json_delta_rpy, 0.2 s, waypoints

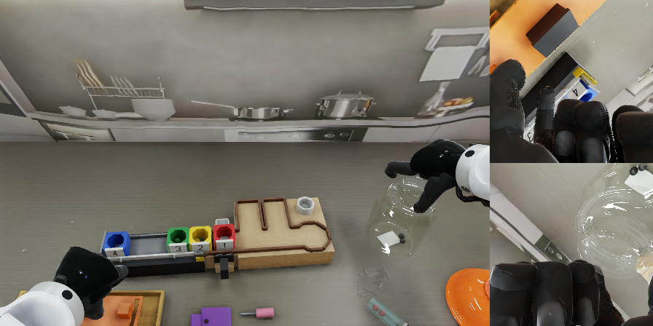R 561 -350 167, 0 1 -100, -98 -19 0, 72, tips -41 -113 180, -45 -204 179, -13 -137 112, 2 -131 102, 13 -132 90. L 365 232 93, 4 -1 -100, 100 -6 5, 33, tips -3 130 184, -4 177 182, 2 139 117, 13 138 107, 27 128 86. Camera 73 -8 682, 73 0 -68, 1 -100 1

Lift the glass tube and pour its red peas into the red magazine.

{"right": {"position": {"x": -1.4, "y": 1.4, "z": 9.8}, "rotation": {"roll": 0.0, "pitch": 0.2, "yaw": 0.1}, "grip": 0.82}, "left": {"position": {"x": 1.6, "y": -21.3, "z": 3.0}, "rotation": {"roll": 0.1, "pitch": 0.0, "yaw": -2.9}, "grip": 0.36, "thumb": {"thumb_x": 0.1, "thumb_y": 0.0, "thumb_z": 0.0}, "index": {"index_x": 0.1, "index_y": -0.1, "index_z": 0.0}}}
